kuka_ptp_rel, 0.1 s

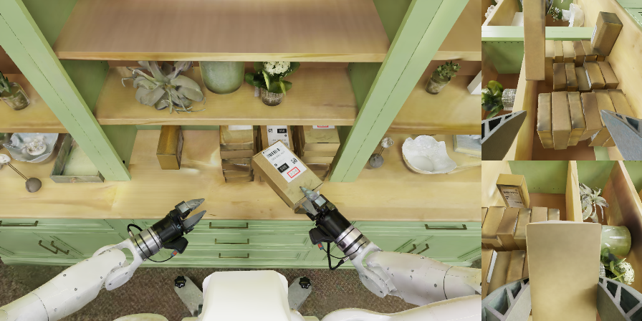R joints 66 -25 -124 -128 -14 6 -62, 409 -183 269, 78 63 4, -6 1 100, 48. L joints -110 -7 153 -125 31 -10 35, 386 132 220, 62 -78 -8, -5 7 -100, 75. Camera -3 3 1085, 54 0 -84, -1 -100 -1

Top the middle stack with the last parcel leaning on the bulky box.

R: PTP_REL {A1 0.05, A2 2.21, A3 1.03, A4 -2.85, A5 2.37, A6 5.81, A7 2.25}
R: GRIP(3.1)
L: PTP_REL {A1 2.20, A2 -0.22, A3 -2.12, A4 0.05, A5 -0.20, A6 0.06, A7 0.26}
L: GRIP(76.3)
